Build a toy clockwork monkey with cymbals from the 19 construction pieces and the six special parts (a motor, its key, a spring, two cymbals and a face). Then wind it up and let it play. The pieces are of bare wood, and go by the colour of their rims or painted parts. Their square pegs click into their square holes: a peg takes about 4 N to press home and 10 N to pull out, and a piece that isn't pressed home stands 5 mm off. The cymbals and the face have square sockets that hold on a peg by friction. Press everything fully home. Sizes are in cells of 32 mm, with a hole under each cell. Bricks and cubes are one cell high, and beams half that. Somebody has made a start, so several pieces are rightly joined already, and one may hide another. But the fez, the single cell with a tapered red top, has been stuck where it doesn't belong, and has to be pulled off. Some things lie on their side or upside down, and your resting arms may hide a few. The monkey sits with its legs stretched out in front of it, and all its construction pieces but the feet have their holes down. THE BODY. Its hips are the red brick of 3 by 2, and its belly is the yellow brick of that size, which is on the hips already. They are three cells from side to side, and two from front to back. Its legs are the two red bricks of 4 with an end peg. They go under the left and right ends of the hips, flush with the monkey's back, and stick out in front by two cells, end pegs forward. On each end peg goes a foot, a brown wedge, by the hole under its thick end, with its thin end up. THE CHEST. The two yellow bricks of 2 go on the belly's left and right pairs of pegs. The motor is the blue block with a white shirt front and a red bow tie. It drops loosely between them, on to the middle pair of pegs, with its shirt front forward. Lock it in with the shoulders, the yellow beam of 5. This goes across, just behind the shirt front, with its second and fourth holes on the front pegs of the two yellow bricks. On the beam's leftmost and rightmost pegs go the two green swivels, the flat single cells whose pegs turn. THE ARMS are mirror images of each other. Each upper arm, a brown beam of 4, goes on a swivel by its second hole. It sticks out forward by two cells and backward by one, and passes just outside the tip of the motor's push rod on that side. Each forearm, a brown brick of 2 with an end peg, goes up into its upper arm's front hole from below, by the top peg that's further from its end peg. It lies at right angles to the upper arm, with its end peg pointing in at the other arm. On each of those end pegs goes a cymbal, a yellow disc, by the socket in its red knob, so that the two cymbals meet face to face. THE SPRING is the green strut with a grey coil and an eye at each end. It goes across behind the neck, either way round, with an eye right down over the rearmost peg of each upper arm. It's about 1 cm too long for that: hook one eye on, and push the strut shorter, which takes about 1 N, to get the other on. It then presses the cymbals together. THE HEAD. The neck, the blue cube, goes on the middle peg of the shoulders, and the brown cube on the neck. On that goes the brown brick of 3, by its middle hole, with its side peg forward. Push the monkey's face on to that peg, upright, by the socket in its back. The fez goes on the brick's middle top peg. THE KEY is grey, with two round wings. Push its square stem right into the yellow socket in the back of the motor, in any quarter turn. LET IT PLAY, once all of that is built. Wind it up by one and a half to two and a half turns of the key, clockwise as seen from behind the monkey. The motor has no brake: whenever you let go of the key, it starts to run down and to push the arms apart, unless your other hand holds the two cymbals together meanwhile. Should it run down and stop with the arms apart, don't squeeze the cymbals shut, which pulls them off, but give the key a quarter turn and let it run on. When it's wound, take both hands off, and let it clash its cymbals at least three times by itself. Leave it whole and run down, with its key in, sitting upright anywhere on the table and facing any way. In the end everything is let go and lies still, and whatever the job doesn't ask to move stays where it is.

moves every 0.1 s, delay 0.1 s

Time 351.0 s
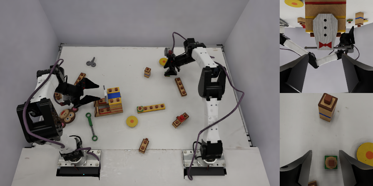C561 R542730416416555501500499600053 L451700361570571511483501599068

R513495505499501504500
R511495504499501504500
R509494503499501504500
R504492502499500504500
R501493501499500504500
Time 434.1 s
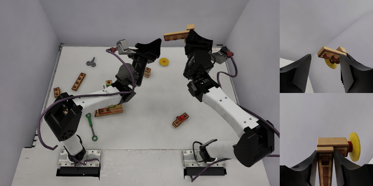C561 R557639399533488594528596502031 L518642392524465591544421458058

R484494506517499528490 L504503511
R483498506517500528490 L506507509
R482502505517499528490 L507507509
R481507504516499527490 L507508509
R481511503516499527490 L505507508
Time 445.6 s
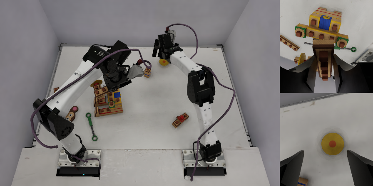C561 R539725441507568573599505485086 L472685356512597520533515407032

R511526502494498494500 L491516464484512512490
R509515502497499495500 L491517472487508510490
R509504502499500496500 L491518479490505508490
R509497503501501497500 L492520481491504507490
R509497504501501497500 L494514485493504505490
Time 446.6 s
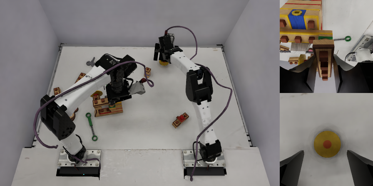C561 R542731442508571570599501488086 L470696348503600504522504402032

L497506492
R500502499 L497502491
R500502499 L496499491
R499502499 L496496491
R499502499 L495496490
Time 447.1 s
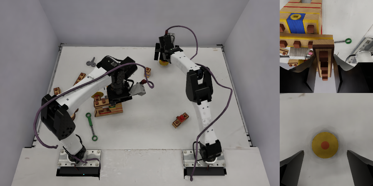C561 R542731442510571570599500487086 L470699348503600504522503402032

R499502499 L495495490
R499502499 L495496490498501502490
R499502499 L495496490498501502490
R499501499 L495496491498501502490
L495498493
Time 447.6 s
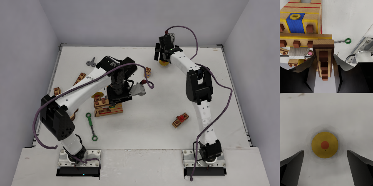C561 R542731442510571570599499487086 L470698347503600504521503402032

L496499495
L498500498
hold
hold
hold
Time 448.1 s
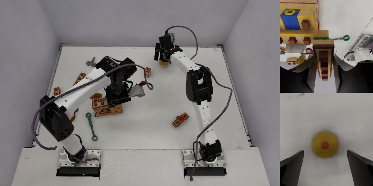C561 R542731442510571570599499487086 L469697346502600502521502402032

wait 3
L501502502
L501503504
L502504505
L502505506500499500490
L503506507
L504506507
L504507508
L504508509
L504507509
L504507508
L503506507
L503506507
L503506507
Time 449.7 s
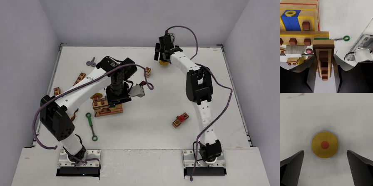C561 R542731442510571570599499487086 L469698346502600502521502402032

L503505506
L502503505
L501501503
hold
hold
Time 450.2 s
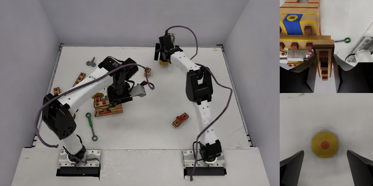C561 R542731442510571570599499487086 L471700347501600502521502402032

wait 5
L500501500499500501490
L500502500
L500503501
L500503501
L500503500499500501490
L501504500498500502490
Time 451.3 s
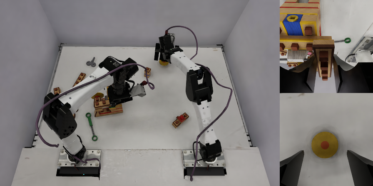C561 R542731442510571570599499487086 L470700348501600501521501402032

L501505501498500502490
L501506501498500502490
L501505501498500502490
L501502501
hold
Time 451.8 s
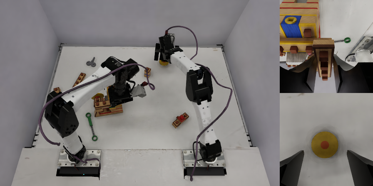C561 R542732442510571570599499487086 L470702348499600499521499402032

hold
hold
hold
hold
hold
hold
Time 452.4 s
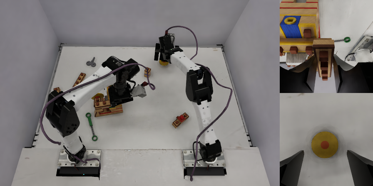C561 R542732442510571570599499487086 L470702348498600498521499402032

hold
L501504500501500498490
L502508500502499497490
L502508500502500497490
L502510499
L503509499500500497490
L503509499
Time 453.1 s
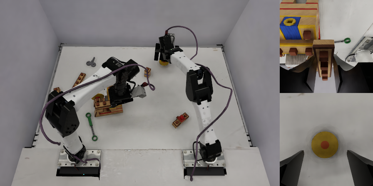C561 R542732442510571570599499487086 L470703348498600499521499402032

L503509499
L503509499
L503508499
L502506500500500499490
L501503500501500499490
L500501500
L500500500502500499490
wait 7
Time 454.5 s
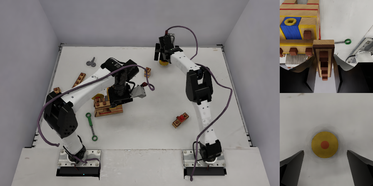C561 R542732442510571570599499487086 L470703348500600500521500402032

hold
hold
L499500501500499500515
L499500501500499500515
L499500500500499500514
L498498499
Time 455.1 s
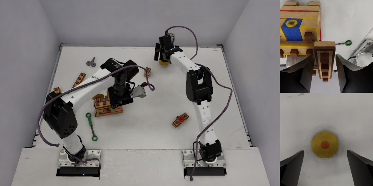C561 R542732442510571570599499487086 L471704349501600502521502402045

L497497497
L497497497
L497497497
L497487497
L497477498
L499463500501499499500
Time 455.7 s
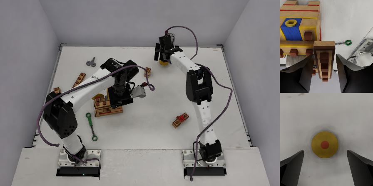C561 R542732442510571570599499487086 L471702348500600501521501402045

L499456501503498497500
L497460502506494494500
L494465504509491491500
L488473511511487489500
L485473519513484487500
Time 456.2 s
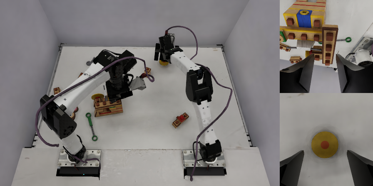C561 R542732442510571570599499487086 L470690350507599509528507404045

L481483529512481488509
L480495536509480490509
L484503535505483492507
L483508535504484493500
L482511534503485493500
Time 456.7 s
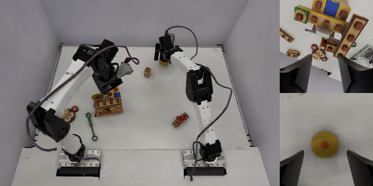C561 R542732442510571570599499487086 L458686360511597522551513415054

L482513534503486494500
L478514533503485494500
L477513533503485494500
L476512532503485493500
L473512531504485493500
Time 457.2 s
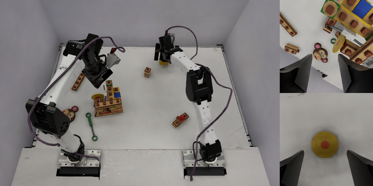C561 R542732442510571570599499487086 L446689370509596526569513429054

L472512530504485494500
L470512529505486494500
L468513528505486494500
L467514527505486494500
L466513526505485494500
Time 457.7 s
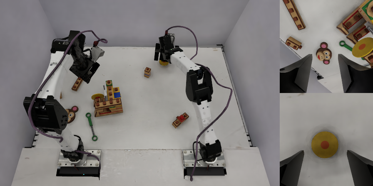C561 R542732442510571570599499487086 L432693377506595529582512444054

L479510521504490495500
L478510519504491495500
L475510518505490495500
L467511519506488495500
L473510517505490496500
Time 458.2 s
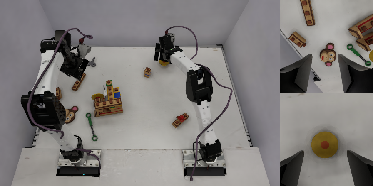C561 R542732442510571570599499487086 L418696381503594533591511460054

L479520520503493496500
L485528522501496496500
L484535525500497496500
L484542524499498496500
L487545524499499496500
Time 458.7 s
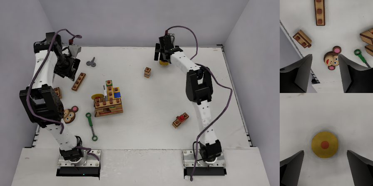C561 R542732442510571570599499487086 L408705386502595530595508470054

L492546523499502496500
L498532520500503497500
L498530518501503497500
L498527516502503497500
L497528516502503497500
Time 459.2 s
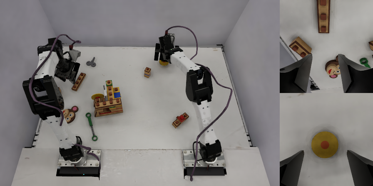C561 R542732442510571570599499487086 L406718389504597525595504471054

L498529513501503497500
L499525512501503497500
L502520511502504498500
L503516511503504498500
L503515510503504498500
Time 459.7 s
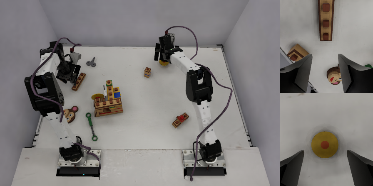C561 R542732442510571570599499487086 L404726391505597523595502470054

L504516509503503498500
L505517508502503498500
L505517508502503498500
L505514509502503498500
L504511508503503498500
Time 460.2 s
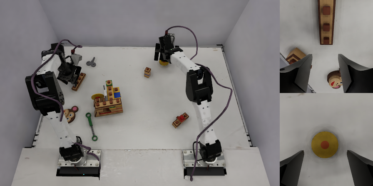C561 R542732442510571570599499487086 L404729392505597523595502470054

L504508507503503498500
L505507506503503498500
L505505507502503498500
L505504507503503498500
L504504506502503498500
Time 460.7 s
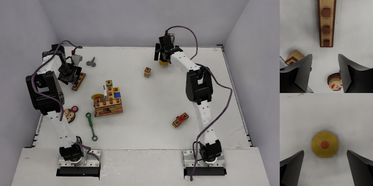C561 R542732442510571570599499487086 L405731392506597524595502470054

L502503504
L502503502
L501502500
hold
hold
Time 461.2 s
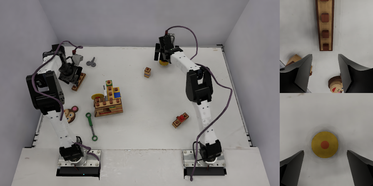C561 R542732442510571570599499487086 L405731394508596525595501468054

hold
R499507504
R498513508501501501500
R499520510 L500507504501499501500
R499526513 L499515509503499501500
R499522514 L500522509
R499515515503500501500 L500526508501499501500
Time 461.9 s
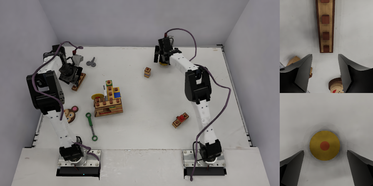C561 R542740442510573567599498487086 L405735394507596526595501468054

R499506516504500501500 L501522506
R500499517505500502500 L501516505
R500497515505501502488 L502511503501499501500
R501498512503501501488 L502507502500499500500
R502499511503501501491 L502504503500499500488
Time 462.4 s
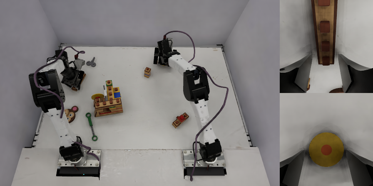C561 R542742443510573568599498487074 L405742394508596525595501468054

R502498511503501501500 L502502503500499500488
R503499508 L502500503500499501491
R503499508 L502498503
R503499508 L502498503
R502499507 L502498503
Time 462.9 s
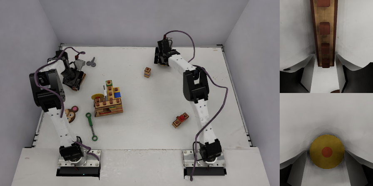C561 R542742444510572569599499487074 L405743394508597524595500467043

R501498505502500501488 L501498503
R499498502501500500488 L500498503
R498498501501499500491 L498498503
L497498502
L497498503
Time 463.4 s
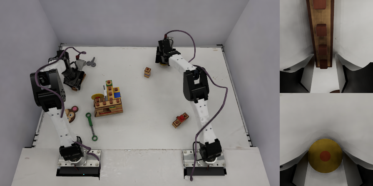C561 R543742446510571570599500486064 L406743394508597524595500468043

L498498503
R499500499499500500460 L498498503501500500460
R499500499499499500460 L499498502501500500460
R499500499499500500460 L499499501501500500470
L499499500501501500470
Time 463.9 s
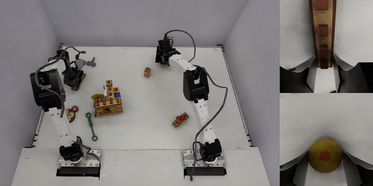C561 R542742446509571570599500486064 L406743395507597524595501468032

R500501498 L499499500501501500470
R500494497 L500491500
R501487497 L500483499
R500474497 L500472499
R500464498 L500461498
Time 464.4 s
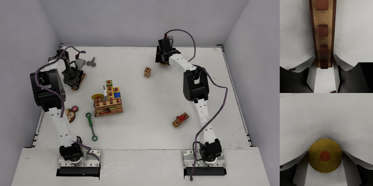C561 R542740446510571569599500486064 L406742395507597525595501468032

R500469498 L500465497
R500477497 L501472495
R500484496 L501479493
R500486497 L501483493
R500485499 L501483495
